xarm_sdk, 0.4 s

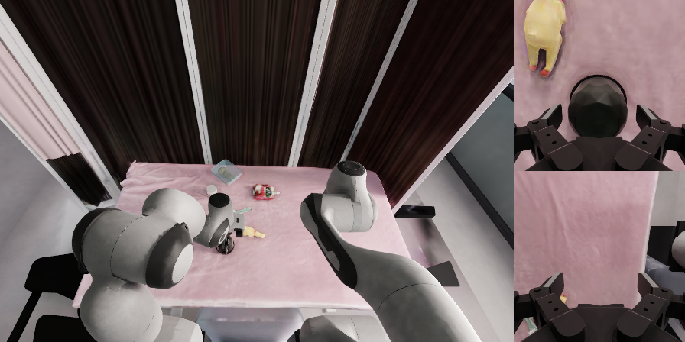R 324 -251 299, -3 -2 -100, -100 -3 4, 85. L 390 115 63, 1 0 -100, -100 -3 -1, 85. Camera -80 11 1091, 65 -2 -76, 0 -100 3
right.set_servo_cartesian([323.6, -250.6, 299.3, 178.0, -0.9, -88.0])
right.set_gripper_position(850)
left.set_servo_cartesian([389.6, 115.5, 63.4, -179.7, 0.2, -88.5])
left.set_gripper_position(849)

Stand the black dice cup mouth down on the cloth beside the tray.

left.set_servo_cartesian([391.2, 118.5, 37.2, -180.2, 0.1, -88.3])
left.set_gripper_position(810)
